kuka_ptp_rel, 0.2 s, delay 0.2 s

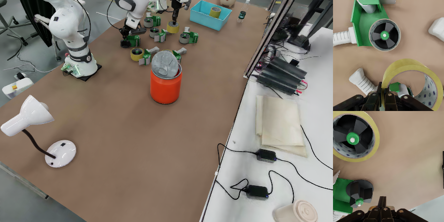R joints 24 -13 28 -155 32 119 51, 121 -238 138, -47 -2 -88, -33 -92 20, 0. L joints 4 14 -55 -129 17 136 -74, 337 118 144, 0 -1 -100, 23 -97 1, 8. Camera 850 -1141 863, -22 54 -81, 89 45 6

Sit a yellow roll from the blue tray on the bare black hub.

R: PTP_REL {A1 0.53, A2 0.21, A3 0.12, A4 -0.37, A5 1.27, A6 0.25, A7 -1.57}
L: PTP_REL {A1 -4.10, A2 1.65, A3 0.89, A4 1.67, A5 1.51, A6 -0.77, A7 -5.09}
L: GRIP(0.2)
